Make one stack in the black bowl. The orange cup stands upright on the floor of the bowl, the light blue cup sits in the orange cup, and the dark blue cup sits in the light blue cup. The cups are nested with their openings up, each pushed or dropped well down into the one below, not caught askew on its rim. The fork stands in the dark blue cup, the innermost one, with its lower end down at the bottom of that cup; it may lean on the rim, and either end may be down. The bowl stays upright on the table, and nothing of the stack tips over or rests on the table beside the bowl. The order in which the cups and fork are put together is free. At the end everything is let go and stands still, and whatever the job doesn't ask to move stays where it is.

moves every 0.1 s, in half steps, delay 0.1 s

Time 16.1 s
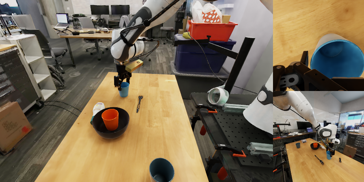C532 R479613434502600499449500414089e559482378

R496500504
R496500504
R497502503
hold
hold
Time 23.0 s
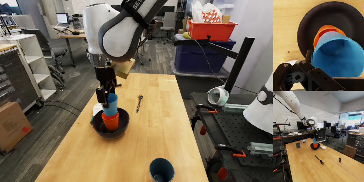C532 R471589364501600501481501402077e568457349

R489510503
R490508502
R490510502
R492526503
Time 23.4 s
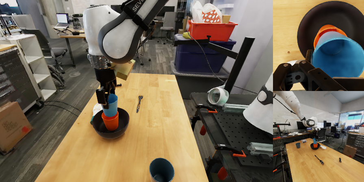C532 R471589364501600501481501402077e568458349

R493540502
R493562499
R493578496
R491572495
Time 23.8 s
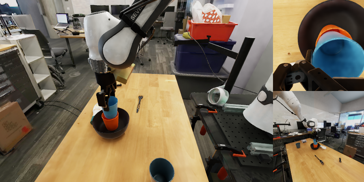C532 R470595366501600502480502402077e565461349

R490558494
R490538494
R491522492
R492510491496498502514
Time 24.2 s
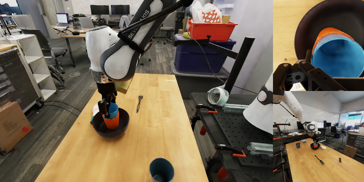C532 R470603366501600502481503402077e562466349

R495508490496498502512
R498508490496498502512
R498508490496498502506
R506486490
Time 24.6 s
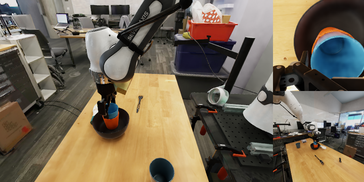C532 R469604366501600503481503402089e561466349

R516464488
R524440482
R535420475494496500500
R565436442496488499500
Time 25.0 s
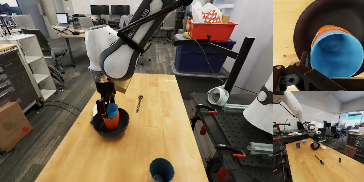C532 R468601365499600502481502402089e562465349

R588458413496480496500
R614482384497472495500
R626498371500468497500
R632504369501464499500
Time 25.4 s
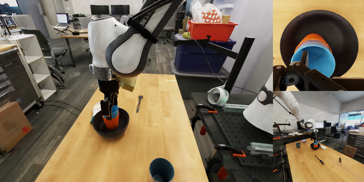C532 R476597353500600500490500400089e568458346

R635504372503462500500
R637498376503462500500
R637494379501462501500
R637490379501462501500
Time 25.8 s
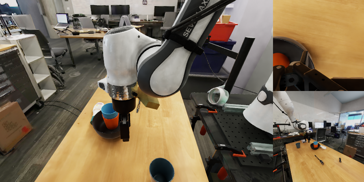C532 R492600332501600500509500400089e574453340

R637490381501464501500
R628490392501466501500
R620490401501470501500
R596504428501478501500
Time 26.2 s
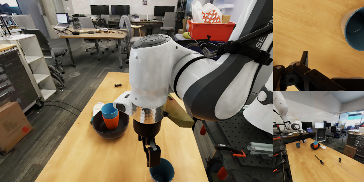C532 R509602312501600500528499404089e579449334

R574518450501484501500
R548522479501492501500
R530524497
R517518505
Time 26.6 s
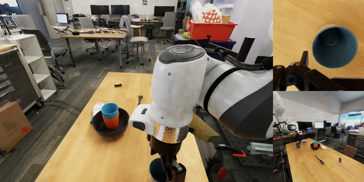C532 R518604303500600499537499407089e582448331

R514512505
R512506505
R510500504
R510498504
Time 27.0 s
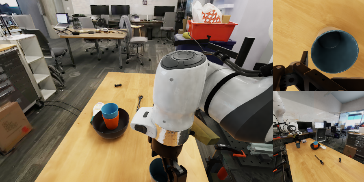C532 R519606303500600499537499407089e580449330

R510498504
R510498504
R509498505
R506498502
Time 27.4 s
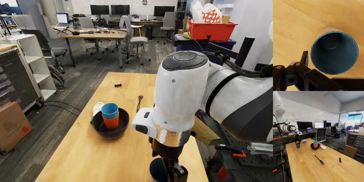C532 R520607303500600500537500407089e580449330

R503496503
R501494501
R501494501
R500494500
R500494500
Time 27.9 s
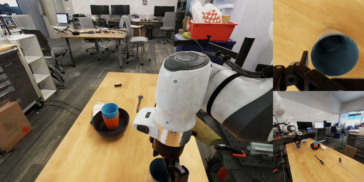C532 R520607304500600500536500407089e581449330

hold
hold
hold
hold
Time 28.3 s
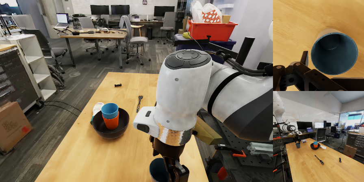C532 R520606304500600500536500407089e581448330

hold
R499514501
R496526502
R494536500
R491542498
R491542498
R491538498
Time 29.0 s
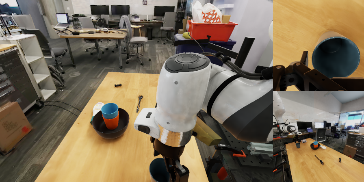C532 R521609305500600500536500407089e580449330

R488530495
R486524495
R484520494
R484516494
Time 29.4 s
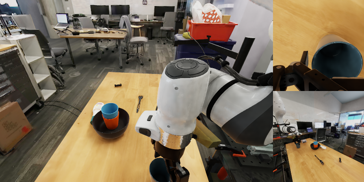C532 R522611305501600500536500407089e579451329

R484516494
R484516494
R487516494
R490514496
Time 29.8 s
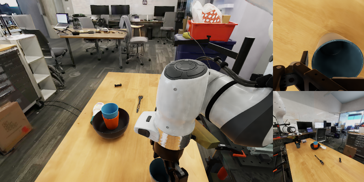C532 R521611305500600500536500407089e578451329

R494508498
hold
hold
R501496501
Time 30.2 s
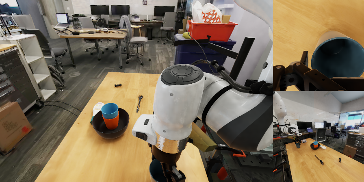C532 R519613304500600500536500407089e576453328

R501496501
R504496501
R504496501
R504496501
R504496501
R503496503
R503496503
R503496503
R504496501
R504496501
R504496501
R501496501
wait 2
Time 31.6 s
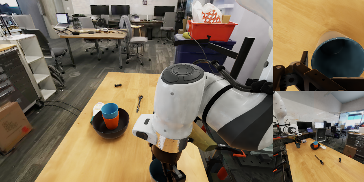C532 R520613304500600500536500407089e576453328

hold
hold
hold
R500502500500500500460
R500500500500500500460
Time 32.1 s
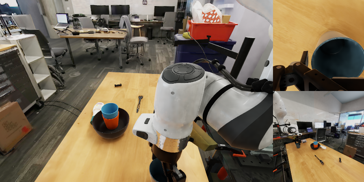C532 R520612304500600500536500407087e577452328

R500500500500500500460
R500500500500500500460
R507478504500500500460
R513456506500500500460
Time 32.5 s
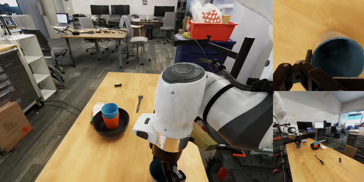C532 R520612304500600500536500407077e577452329

R509414511
R505378515501502499490
R483350531501506499490
R464336546501510499490
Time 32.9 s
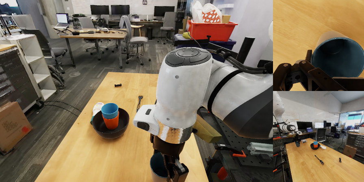C532 R519603305499600501536501407077e584447331

R443350573499518499490
R429370592497524497490
R412410609497528497490
R399444616496530496490
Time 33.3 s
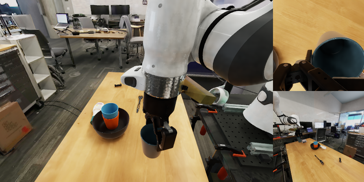C532 R509579319498600502525502403077e596438339

R388476620497532495490
R382496620497534495490
R375510619497534495490
R370520620497534495490
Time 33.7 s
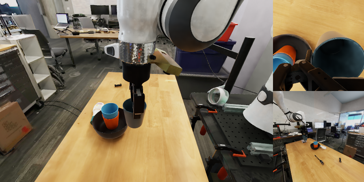C532 R497573337498600502510502401077e594439343

R373522612496532496490
R376522607494530495490
R393522587494524495490
R405520571494520495490
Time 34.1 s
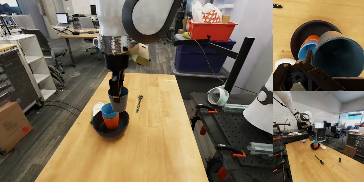C532 R482573356498600503493503400077e583445346

R426518544496514496490
R442518526494510498490
R459516507494506498490
R473514497494504498490
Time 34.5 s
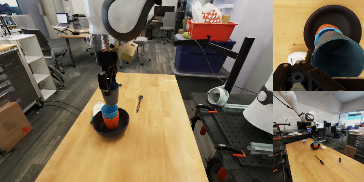C532 R473574365499600503486503401077e577449348

R480514493494502498490
R484512491494502498490
R487512491493502496490
R487512491493502496490
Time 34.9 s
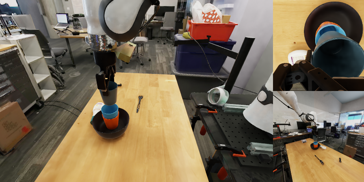C532 R472574366499600503486502401077e575451349

R487512494
R490510496
R494506498
hold
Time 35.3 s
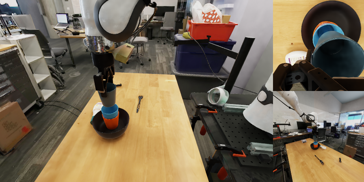C532 R470576365500600500485500401077e573452349

hold
R501496499
R503496500
R503498500
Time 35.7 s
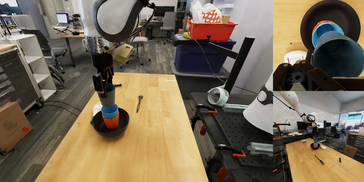C532 R470576365500600500485500401077e573453349

R504498498
R504498498
R504498498
R503498500
R503498500
R503498500
R503498500
R503498500
R503498500
R503498500
R503498500
R503514503
R503530505
R503540508
R498544509
R491538508
R488530505
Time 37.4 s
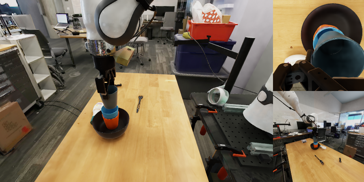C532 R472579365502600499485500401077e572453349

R485522502
R485518502
R485516502
R485516502
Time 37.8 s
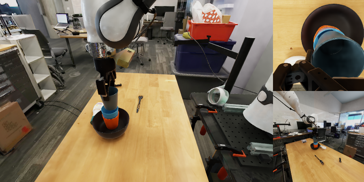C532 R472580365502600500485500401077e572454349

R487530502
R490542502
R490562502
R490576502
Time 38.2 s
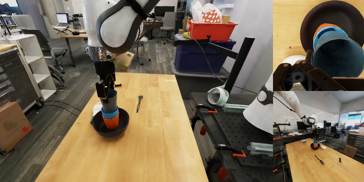C532 R471584366500600500485500401077e570456350

R490568502
R490554502
R487534502
R486518501
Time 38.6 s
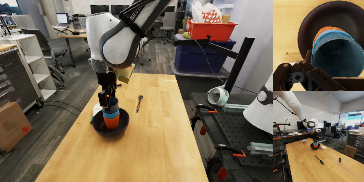C532 R471595366501600500485500401077e566460350

R489508501501500501514
R490508502500500500512
R490508502500500500512
R490508502500500500506
